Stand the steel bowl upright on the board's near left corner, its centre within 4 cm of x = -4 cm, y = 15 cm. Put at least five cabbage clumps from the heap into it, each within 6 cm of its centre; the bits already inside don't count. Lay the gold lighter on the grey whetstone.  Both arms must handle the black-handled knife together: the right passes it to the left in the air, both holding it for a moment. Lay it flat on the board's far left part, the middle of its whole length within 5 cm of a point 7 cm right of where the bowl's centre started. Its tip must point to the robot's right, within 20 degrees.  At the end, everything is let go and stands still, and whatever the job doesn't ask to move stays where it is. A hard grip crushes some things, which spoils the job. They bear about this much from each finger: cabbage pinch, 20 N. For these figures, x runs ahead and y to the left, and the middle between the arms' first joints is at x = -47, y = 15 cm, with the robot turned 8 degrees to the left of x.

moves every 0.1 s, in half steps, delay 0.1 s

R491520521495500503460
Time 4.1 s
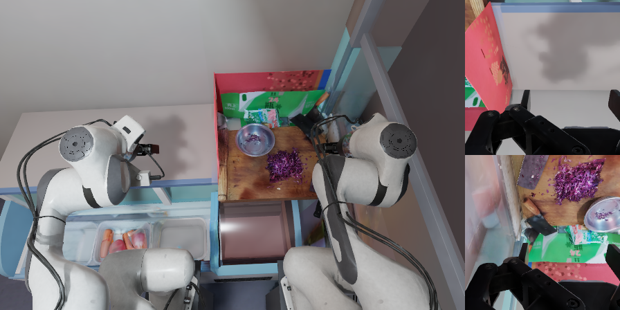C560 R575687363502588548400501501088e556645213 L419688363500588548400502497087e435645214

R482540540491500508460
R479546549489502509460
R474554563486502512468
R470558572485502513477
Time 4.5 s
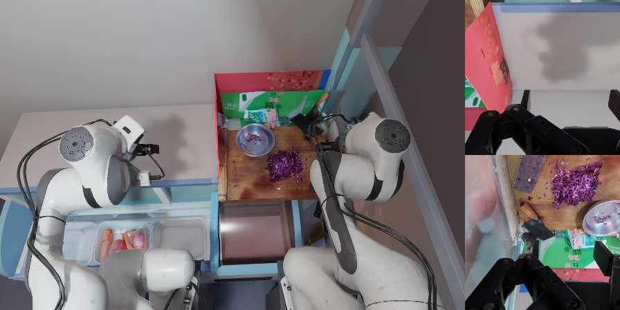C560 R574692366500589545400499501060e558640218 L419688363500588548400502497087e435645214

R467558579485504513486
R474542568486504512500
R474542572486504512500
R474544575486504512500
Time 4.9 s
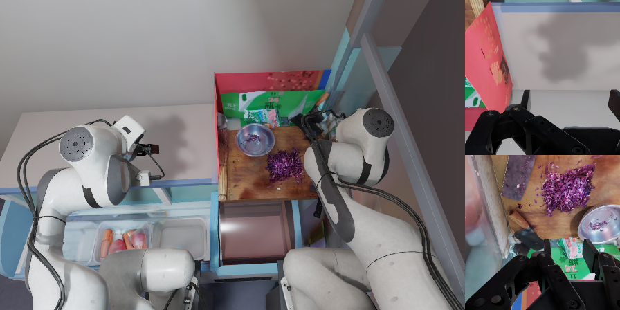C560 R570702374495592538400494502041e560630230 L419688363500588548400502497087e435645214

R470550581485504513500
R475542569486504512500
R475546574486504512500
R475548577486504512500
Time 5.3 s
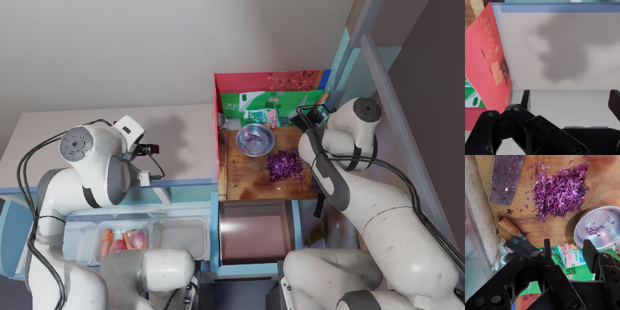C560 R566709382491594532401490503041e562623245 L419688363500588548400502497087e435645214

R473552582485504513500
R479544572488504511500
R478546575486504512500
R477550577486502512500
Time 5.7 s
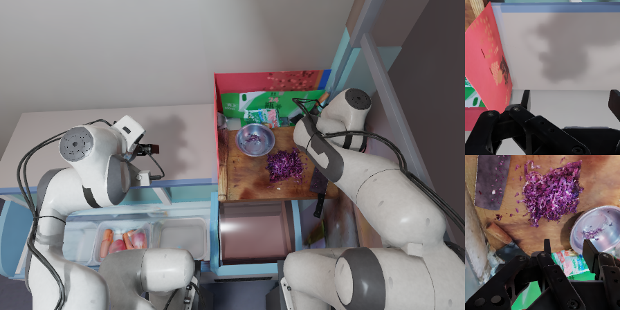C560 R562718391486596524401484506041e563618262 L419688363500588548400502497087e435645214

R474554584485502513500
R480544574488500511500
R479550576488500511500
R477552577488500511500
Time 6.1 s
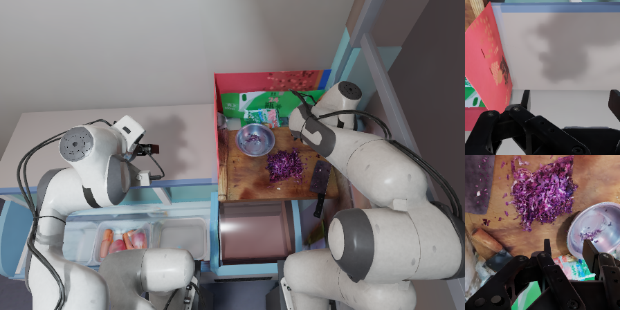C560 R558725398482597518402480509041e563617276 L419688363500588548400502497087e435645214

R474556579486498512500
R479546567488498511500
R479552567487498510500
R476556567487498510500
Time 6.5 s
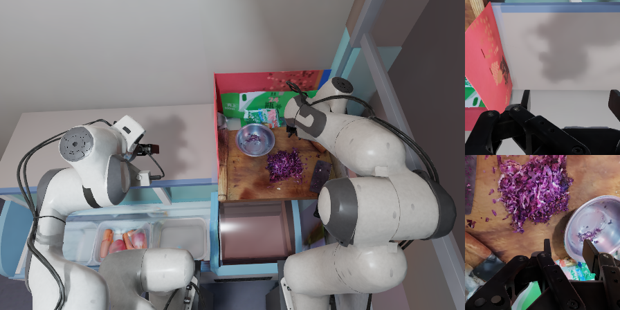C560 R554734408477597512404476512041e561619293 L419688363500588548400502497087e435645214

R472562569488498511500
R476552560490498510500
R477558557492496509500
R476562555493496508500
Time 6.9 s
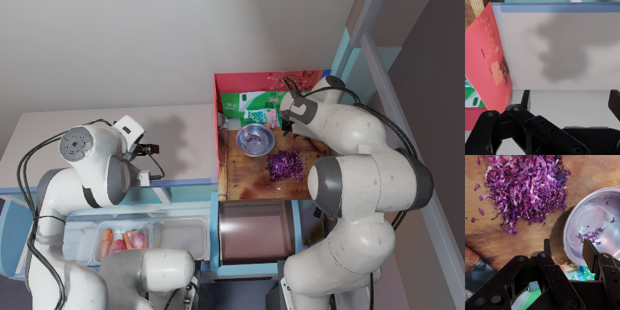C560 R552742414474596508405473513041e560623304 L419688363500588548400502497087e435645214

R472562553493496508500
R473558550495498507500
R478550542496498505500
R482542538
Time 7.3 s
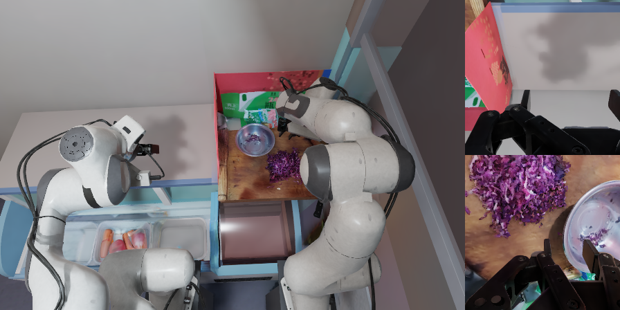C560 R549752419472596504405472514041e558628315 L419688363500588548400502497087e435645214

R487532533
R489524529
R491518528
R492514526
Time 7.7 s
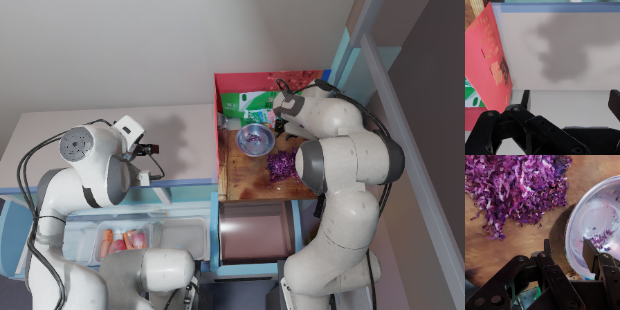C560 R547758422472596502405472514041e557631320 L419688363500588548400502497087e435645214

R492514523
R492514523
R492514523
R493510520
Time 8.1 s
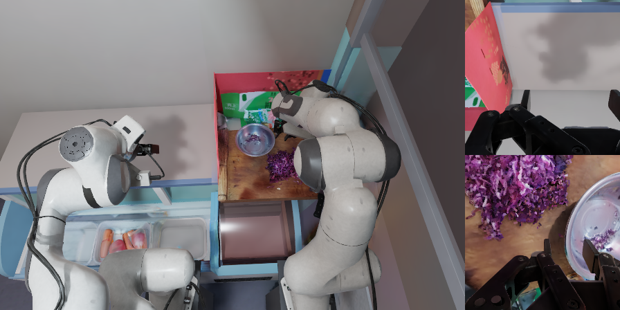C560 R546760423472596502405472514041e557633322 L419688363500588548400502497087e435645214

R497504518
R498500517
R497496515505498504500
R497496515505498504500
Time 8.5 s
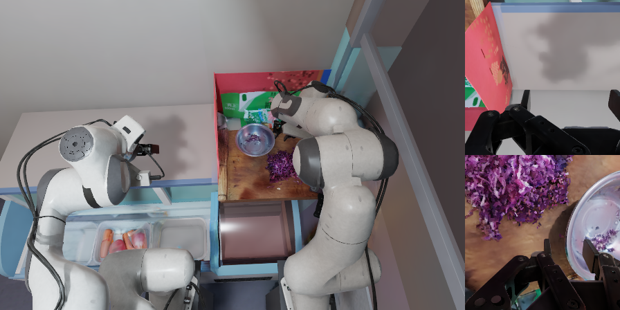C560 R546762424472596502405472514041e556633324 L419688363500588548400502497087e435645214

R499496514
R500498512
R502500508
R500500504
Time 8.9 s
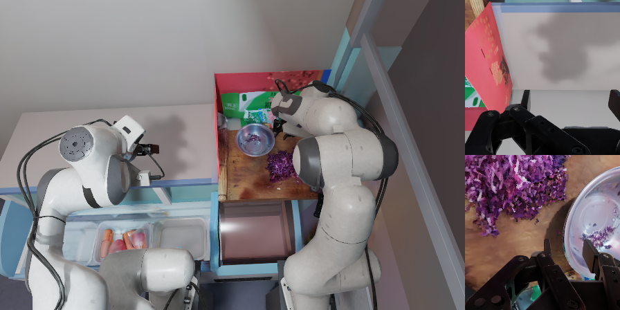C560 R545761425470595504405470513041e556634324 L419688363500588548400502497087e435645214

hold
hold
hold
hold
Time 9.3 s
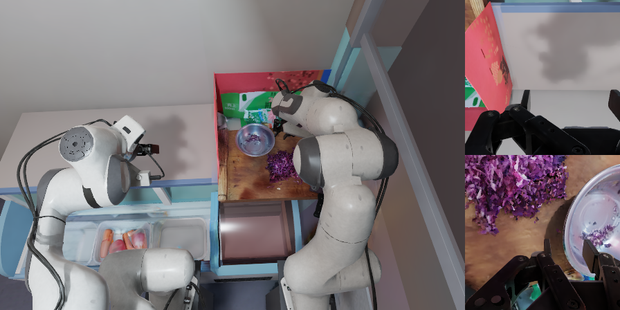C560 R545761426470595504406470513041e557634325 L419688363500588548400502497087e435645214

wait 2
R491524500
R480546502
R471566502
R469578502
R471574502
R478568506
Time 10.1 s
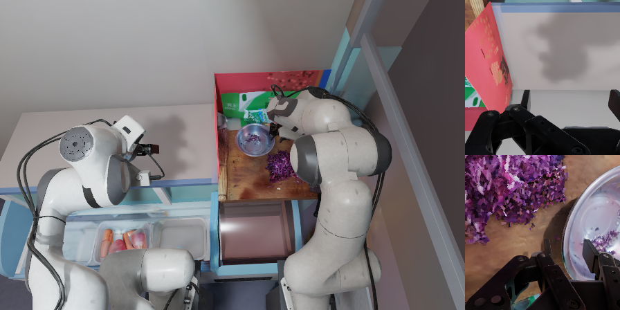C560 R541770426470595504406469513041e556637328 L419688363500588548400502497087e435645214

R488542507
R495522507
R499506505502500499460
R499498505502500499460
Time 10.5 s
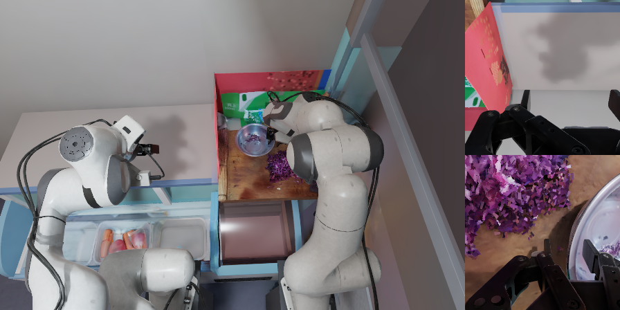C560 R539777426470595504406470513040e555641332 L419688363500588548400502497087e435645214

R498496504500500500462
R497498499500500500471
R499498498500500500481
R498500497499500498487
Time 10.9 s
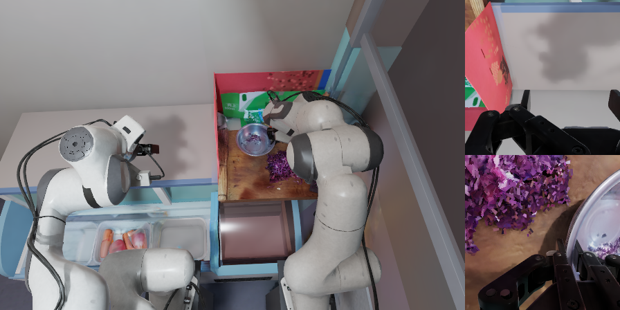C560 R539777427470595505406470513013e555641332 L419688363500588548400502497087e435645214

R498500497499500498487
R498500497499500498487
hold
hold
